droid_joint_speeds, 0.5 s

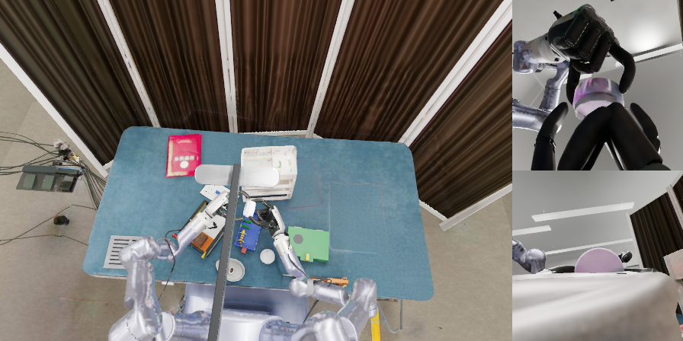R joints 28 -109 24 -87 -80 54 60, 399 -6 228, 15 77 61, 98 -5 -18, 58, tips -17 90 124, -32 134 145, -31 74 86, -43 74 67, -58 71 57. L joints -57 -108 14 -50 73 89 -66, 407 23 227, -29 -93 24, 90 -18 39, 70, tips 25 84 131, 44 139 146, 34 77 77, 47 83 63, 62 81 51. Camera 10 -39 1320, 45 3 -89, 8 -100 1

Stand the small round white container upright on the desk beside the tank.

[0.00, 0.00, 0.00, 0.00, 0.00, 0.00, 0.00, 0.86, 0.000, 0.000, 0.000, 0.000, 0.000, 0.000, 0.000, 0.000, 0.000, 0.000, 0.000, 0.000, 0.000, 0.000, 0.000, -0.04, 0.01, -0.02, -0.11, -0.02, 0.00, 0.10, 0.25, 0.000, 0.000, 0.000, 0.000, 0.000, 0.000, 0.000, 0.000, 0.000, 0.000, 0.000, 0.000, 0.000, 0.000, 0.000]
